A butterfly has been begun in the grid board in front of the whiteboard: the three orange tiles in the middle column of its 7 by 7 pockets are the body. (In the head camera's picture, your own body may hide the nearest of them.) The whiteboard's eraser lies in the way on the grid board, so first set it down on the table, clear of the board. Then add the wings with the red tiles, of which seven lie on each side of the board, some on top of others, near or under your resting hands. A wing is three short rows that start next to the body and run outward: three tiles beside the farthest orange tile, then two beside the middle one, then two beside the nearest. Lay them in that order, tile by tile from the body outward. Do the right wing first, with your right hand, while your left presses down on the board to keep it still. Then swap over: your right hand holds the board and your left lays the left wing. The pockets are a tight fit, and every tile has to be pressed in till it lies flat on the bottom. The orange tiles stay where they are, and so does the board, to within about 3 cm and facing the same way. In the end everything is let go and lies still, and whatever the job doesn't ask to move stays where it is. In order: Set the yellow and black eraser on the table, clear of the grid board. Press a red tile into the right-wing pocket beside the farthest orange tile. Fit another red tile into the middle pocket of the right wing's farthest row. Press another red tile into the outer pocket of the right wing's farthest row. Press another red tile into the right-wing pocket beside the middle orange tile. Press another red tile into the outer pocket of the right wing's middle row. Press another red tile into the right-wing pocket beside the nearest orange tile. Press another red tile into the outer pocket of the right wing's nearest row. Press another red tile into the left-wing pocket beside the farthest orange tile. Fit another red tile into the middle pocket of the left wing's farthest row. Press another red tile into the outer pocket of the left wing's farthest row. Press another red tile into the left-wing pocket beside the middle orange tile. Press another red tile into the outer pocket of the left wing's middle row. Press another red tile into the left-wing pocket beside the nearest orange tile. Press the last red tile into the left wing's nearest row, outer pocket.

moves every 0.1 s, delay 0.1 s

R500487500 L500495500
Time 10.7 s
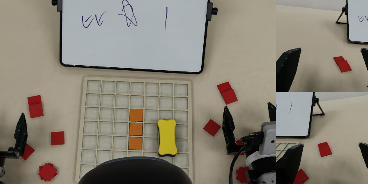C567 R556704330486510599598513513082e551691239 L441698323509508599599487492082e451690235

R500474500 L500490500
R494478498496493499500 L508492499496507501489
R488491496492487499500 L514498497493514503489
R484502495489482498500 L519503496490519504484
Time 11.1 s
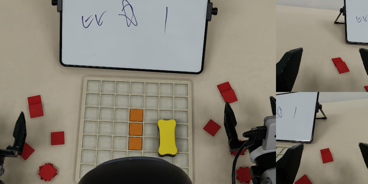C567 R553698329476516596597510523082e556689239 L443697323519514597598490482070e447688235

R483504494489481498500 L522505495490520503488
R483503494490481497500 L523505495490521503483
R482502495490482497500 L523505495490521504488
R482502495490482496500 L522505495491520505484
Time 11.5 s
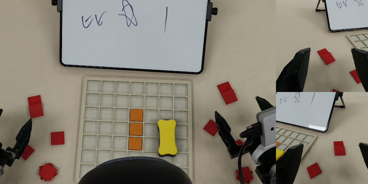C567 R548699328458528587591509541082e563685242 L450698322539525589592491462051e441685237

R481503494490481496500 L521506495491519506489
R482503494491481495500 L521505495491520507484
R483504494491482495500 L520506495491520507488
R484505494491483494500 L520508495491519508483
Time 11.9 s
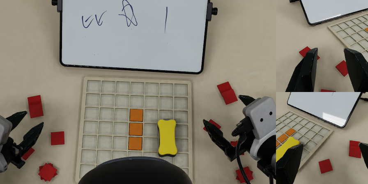C567 R541699326442540571579507561082e569681248 L458700321557538573580493441031e435682243

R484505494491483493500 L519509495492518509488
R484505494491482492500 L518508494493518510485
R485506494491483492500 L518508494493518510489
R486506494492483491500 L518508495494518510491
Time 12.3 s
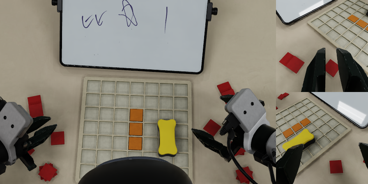C567 R532701324431553549561506579082e573676257 L468702319569551552562496422008e431678251

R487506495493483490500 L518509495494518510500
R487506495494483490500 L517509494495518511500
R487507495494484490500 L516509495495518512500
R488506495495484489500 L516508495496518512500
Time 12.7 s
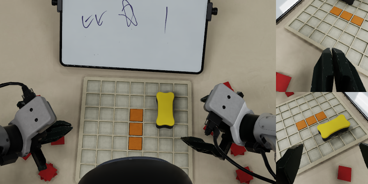C567 R525702321428564529541505591082e574672266 L476704317572562531542498409003e430676260

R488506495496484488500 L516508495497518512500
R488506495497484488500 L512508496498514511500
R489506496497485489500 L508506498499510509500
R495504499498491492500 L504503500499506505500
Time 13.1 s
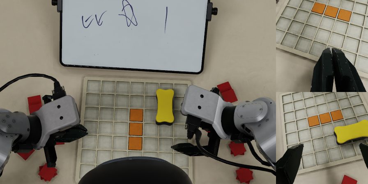C567 R520703319433573512521503598082e572669274 L481707315569571516525499403003e431674266

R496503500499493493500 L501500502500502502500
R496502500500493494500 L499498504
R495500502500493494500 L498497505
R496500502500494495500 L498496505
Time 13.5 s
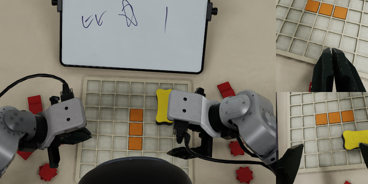C567 R517705317438578503510504599082e570668278 L481708315568572515523498403003e432674268

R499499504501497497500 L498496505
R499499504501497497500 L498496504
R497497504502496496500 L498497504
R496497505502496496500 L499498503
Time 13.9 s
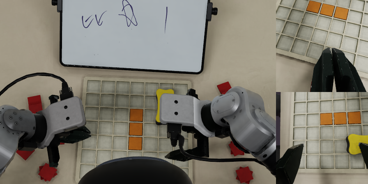C567 R515705316440580499503503600082e569667280 L481707315568571516524499403003e432674268

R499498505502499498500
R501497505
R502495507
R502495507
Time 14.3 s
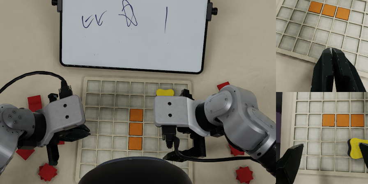C567 R515706316442582498501503600082e568667282 L481707316568571516524499403003e432674268

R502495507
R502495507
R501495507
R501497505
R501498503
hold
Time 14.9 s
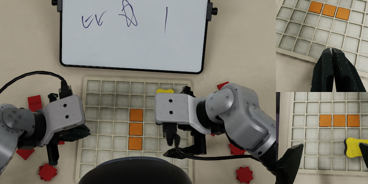C567 R515705317442581500502502600082e568666282 L481707316568571516524499403003e432674268

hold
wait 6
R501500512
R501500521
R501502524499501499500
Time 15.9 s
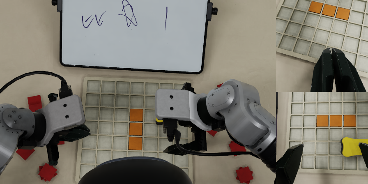C567 R515704322441581502503500600082e567666283 L481707316568571516524499403003e432674268

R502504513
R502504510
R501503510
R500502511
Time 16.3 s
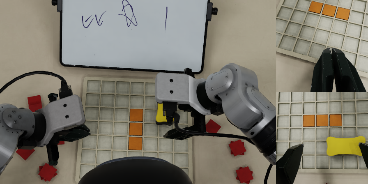C567 R515704328442582501505502600082e564665287 L481707316568571516524499403003e432674268

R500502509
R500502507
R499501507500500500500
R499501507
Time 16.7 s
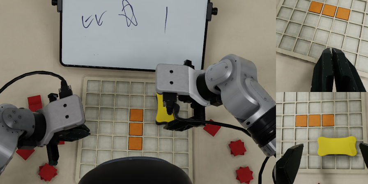C567 R516705331442582502505502600082e562665289 L481707316568571516524499403003e432674268

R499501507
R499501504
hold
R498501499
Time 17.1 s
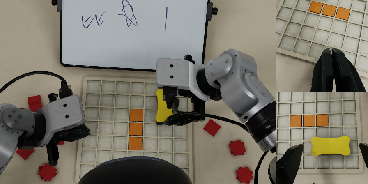C567 R516705333442582502506502600082e561665289 L481707316568571516524499403003e432674268

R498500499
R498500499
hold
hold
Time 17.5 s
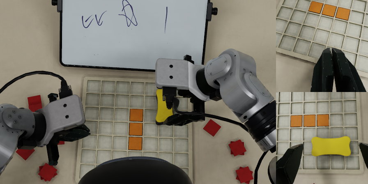C567 R515705332442582502505502600082e561665290 L481707316568571516524499403003e432674268

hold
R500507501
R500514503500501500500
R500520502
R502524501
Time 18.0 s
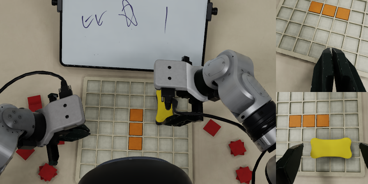C567 R515709333442582501505502600082e560666289 L481707316568571516524499403003e432674268

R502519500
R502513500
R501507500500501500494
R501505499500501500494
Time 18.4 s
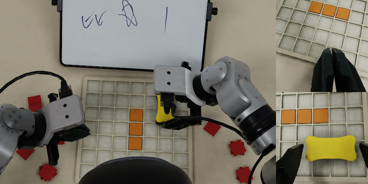C567 R515713333442582502506502600078e559668289 L481707316568571516524499403003e432674268

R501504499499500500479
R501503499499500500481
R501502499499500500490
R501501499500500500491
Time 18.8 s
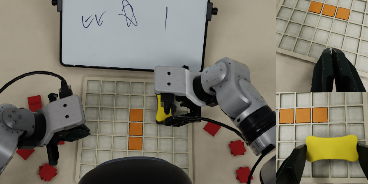C567 R515714333442581502506502600068e559668289 L481707316568571516524499403003e432674268

R500501499500500500491
R500494499
R500486499
R510483498500503500490
R518482497500505501490
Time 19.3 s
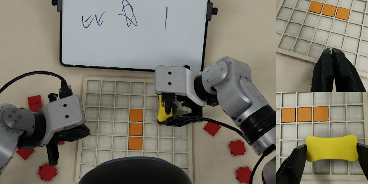C567 R517711333444583502507502600068e561667288 L481707316568571516524499403003e432674268

R528486494500508502490 L501508498
R532491492500509502490 L502516496
R535492493501510502490 L503521495
R521492497501506503490 L502515497
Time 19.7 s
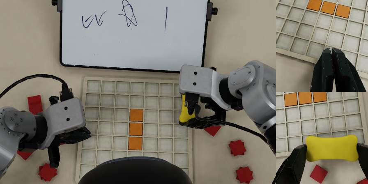C567 R531709330445583508519503598068e568665282 L481711315568571516524499403003e432675267

R521493498502506503490 L501510498
R528495496501507502490 L501507499
R538496494501510501490 L501508498
R523494499502507502490 L501506498
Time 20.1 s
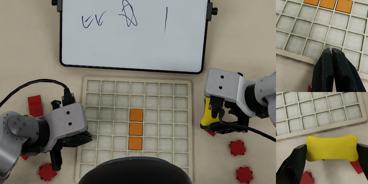C567 R542708328446583513527503596068e573663276 L481713315568572516524499403003e433676267

R524495499502507502490 L500505498
R531496498502509502490 L501504498
R541498495501511501490 L501505498
R526496499502508502490 L501504498
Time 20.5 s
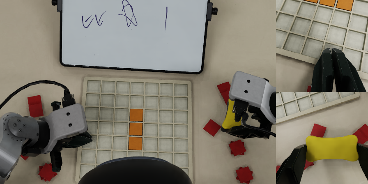C567 R552709326447583517536503593068e576662272 L481714315568572516524499403003e433676266

R526496499502507502490 L500505497
R532498496502509501490 L500505497
R542499494501511501490 L500505497
R528497498501508501490 L500504498
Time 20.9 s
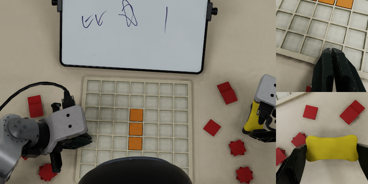C567 R563709325448583523544503590068e578661269 L481715315568572516524499403003e433677266

R529498498502508501490 L501504497
R534502495501509501490 L501504497
R538503494501510500490 L501504497
R530501495501508500490 L500504497
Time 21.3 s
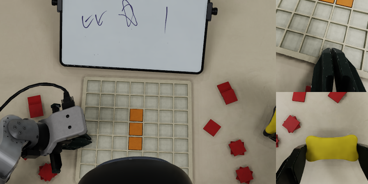C567 R573710324450582529553502585068e578661267 L481715314568571517524500403003e433677266

R525505495500506500490 L500504497
R521508495500505500490 L500504497
R519509495500505500490 L500504497
R516508495499504499490 L500504497
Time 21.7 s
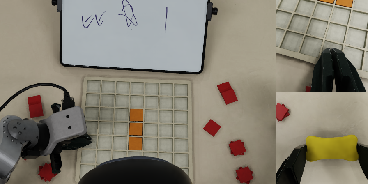C567 R580712323452581532558502581068e578662269 L481715314568571517524500403003e433677266

R514506496500503499490 L500504497
R512506496499503499490 L500503497
R509504495 L500504497
R506505496 L500503498
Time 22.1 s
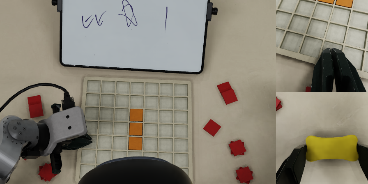C567 R583714323453581534560502580068e577663270 L481715314568571517524500403003e433677266

R504507497 L500503498
R503509497 L500504497
R503507497 L500503497
R504505496 L500503498
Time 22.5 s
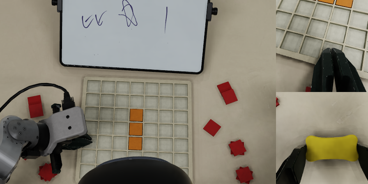C567 R583716323452581534560502580068e576664271 L481715314568571517524500403003e433677266

R504503496 L500503498
R503503496 L500504497
R503503496 L500504497
R503503496 L500503498
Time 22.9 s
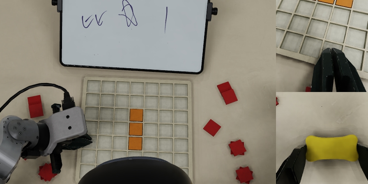C567 R583716323452581534560501580068e576664271 L481715314568571517524500403003e433677266

R503503496 L500503498
R502502497 L499503497
R501502497 L500503497
R501502497 L500503498
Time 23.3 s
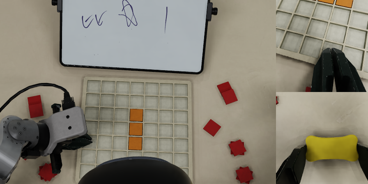C567 R583716323453581534560501580068e576664271 L481715314568571517524500403003e433677266

R501502497499500500515 L500503498
R501502498499500500515 L500504497
R501501499500500500510 L500504497
R499498502 L499503498
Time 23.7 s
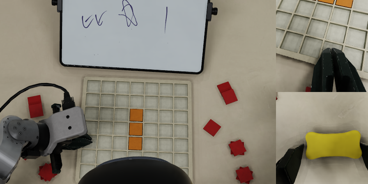C567 R584717322453582533560503580081e576664271 L481715314568571517524500403003e433677266

R499498502 L500503498
R499498502 L500504497
R500498502 L499503497
R500489502 L500503498
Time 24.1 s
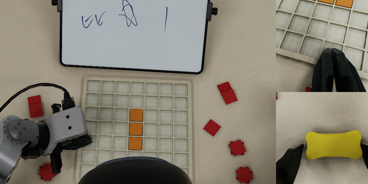C567 R584716322454582533560502580082e576663270 L481715314568571517524500403003e433677266

R500481501 L500503498
R498475502 L500503497
R497473503 L500503497
R488484503 L499503498
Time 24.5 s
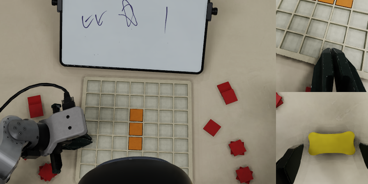C567 R584709322454582532560502580082e578661267 L481715314568571517524500403003e433677266

R479495502501501501500 L499503498
R467502504501502501487 L499503497
R461502507502502501487 L499503498
R458502507502502501493 L500503498
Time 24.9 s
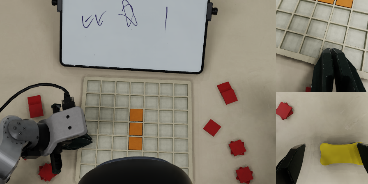C567 R575711321454583532561503579070e580659263 L481715314568571517524500403003e433677266

R458500506502503501487 L500504497
R458499505501503500488 L499504498
R459499505501502500494 L499503498
R460501504501502500488 L499503498
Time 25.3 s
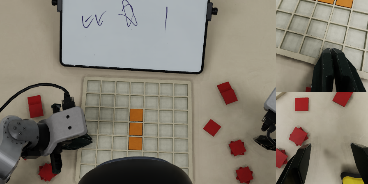C567 R559712322455582535563502578055e580661262 L481715314569571517523500403003e433677266

R464502503501502500488 L499503497
R469502501500502500494e497506507 L499504497
R476501501e497505507 L499503498
R483501500 L499503498
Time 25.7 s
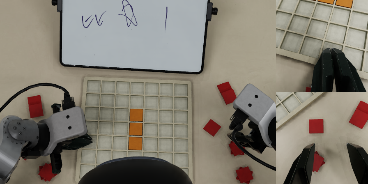C567 R548712322455582535564502576047e578664264 L481715314569571517523500403003e433677266

R486503501 L500503497
R488503502 L499503498
R489503502 L499503497
R491502502 L499503497
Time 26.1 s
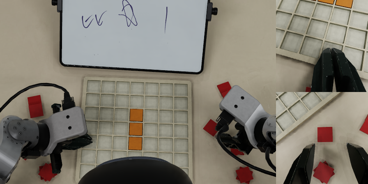C567 R544714322455582535565503576047e577666266 L481715314569571517523500403003e433677266

R491502502501501500500 L499503498
R491501502 L499503497
R491501502 L499504497
R492500502 L499503498
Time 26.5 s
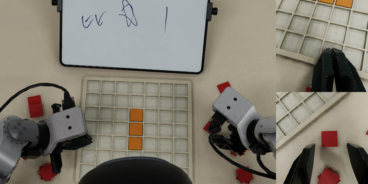C567 R542715322456582536566503575047e576667267 L481715314569571517523500403003e433677266

R495499502 L499503498
R497499502 L499504497
R498498502 L499503497
R498498502 L499503497
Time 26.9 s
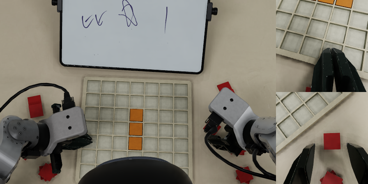C567 R541716322456582535565503576047e576668267 L481715314569571517523500403003e433677266

R498497503 L499504497
R498497503 L499503497
R499498502 L499503498
L500503497
L499503497
L499503498
L499503498
R500503501500500500493 L499503497
R500506502500500500493 L499503498
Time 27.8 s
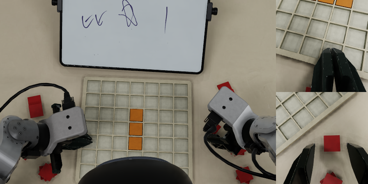C567 R540715323455582536565502576042e576668267 L481715314569571517523500403003e433677266

R502508502 L499503498
R503508501 L499503498
R502505501 L499503498
R501504500 L499504498
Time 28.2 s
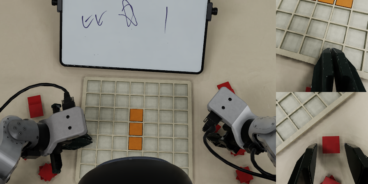C567 R541717323455581537565502576040e575669267 L481715314569571517523500403003e433677266

R501503500 L499504498
R501502500 L499503498
R501502499 L499503497
R501502499 L499503498
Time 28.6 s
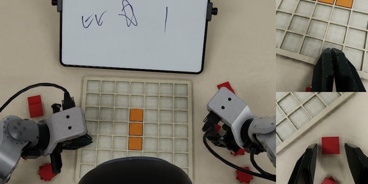C567 R541717324455581537565501576040e575669267 L481715314569571517523500403003e433677266

R502502499 L499503498
R501502499 L499503497
R501502499 L499503498
R501502499 L499503498
R501501498499500500493 L499503497
R501500498499499500493 L499503498
R501500497499499500476 L499503498
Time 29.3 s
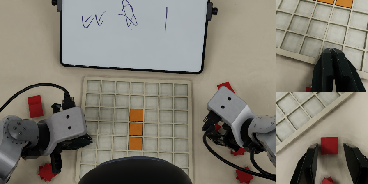C567 R541717324455582537565501576034e575669267 L481715314569571517523500403003e433677266

R500500498499499500479 L499504497
R500500499500500500489 L499503498
R500500499500500500490 L499503498
R500500499500500500490 L499503497
R500497499 L499503498
R500493499 L499503498
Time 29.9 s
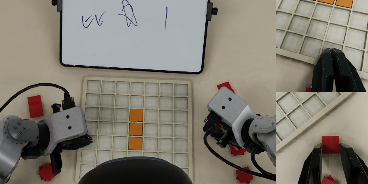C567 R541717323456582536565501576025e575668268 L481715314569571517523500403003e433677266

R494487500499497500490 L499503497
R488481503498493500490 L499503498
R477483506496487499490 L499503498
R471490505494483498490 L499503497
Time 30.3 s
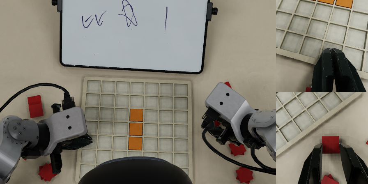C567 R535711325453583529556503583025e573666274 L481715314569571517523500403003e433677266

R469498505492481496490 L499503498
R471502505492481495490 L499503498
R472504505493481494490 L499504497
R474505505494482494490 L499504498
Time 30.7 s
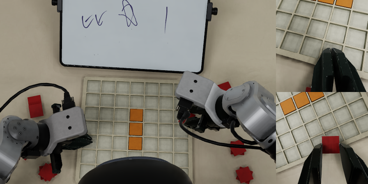C567 R525710326452587512537508592025e568664284 L481715314569571517523500403003e433677266

R483504504496488495490 L499503498
R486503505497490496490 L499503497
R486501506498490496490 L499503497
R484499507499489497490 L499503498
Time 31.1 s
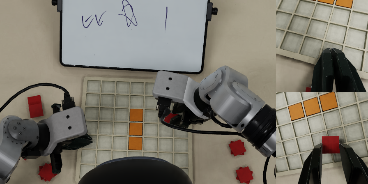C567 R518712327456590499524512596025e561662290 L481715314569571517523500403003e433677266

R488499506500491497490 L499503497
R492498506501494498490 L499503498
R492498506501495499490 L499503498
R492498506501495499490 L499503497
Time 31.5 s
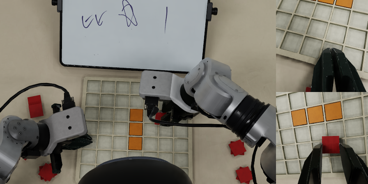C567 R515713327459591494516514598025e556662294 L481715314569571517523500403003e433677266

R490498506501494499490 L499503498
R491498507501494499490 L499504498
R491498507501495499490 L499503498
R494497506502497500490 L499503498
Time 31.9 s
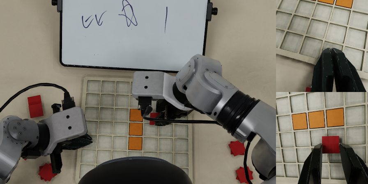C567 R512714327461592490510515598025e553662295 L481715314569571517523500403003e433677266

R496496505503498500490 L499503498
R498495505503499500490 L499504498
R497495505 L499504498
R498495505 L499503498
